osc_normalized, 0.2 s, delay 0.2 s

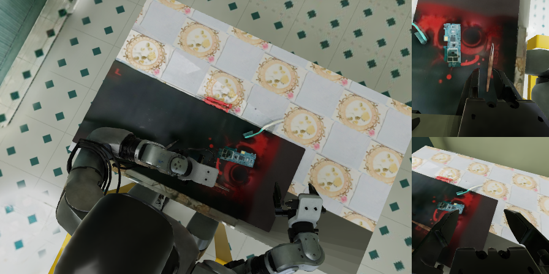R 242 -267 150, 73 34 -60, 42 -91 -1, 82. L 156 -51 59, 4 -59 -81, -99 -15 5, 23. Camera 195 -27 840, 8 4 -100, 47 -88 0

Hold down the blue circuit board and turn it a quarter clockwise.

[0.000, 0.000, 0.000, 0.000, 0.000, 0.000, -1.00, 0.111, -0.060, -0.018, -0.118, 0.034, 0.178, 0.81]
